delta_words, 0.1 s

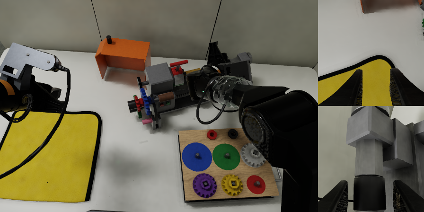R 211 597 502, 50 51 70, 23 70 -67, 39. L -247 463 312, 22 77 60, 93 2 -37, 22. Camera 708, 0 86 51, 100 0 0

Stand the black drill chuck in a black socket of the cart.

R left 1 up 1 away 1 tipaway 0 open 1 L left 10 down 16 near 6 tipnear 4 ccw 2 tipleft 1 close 1
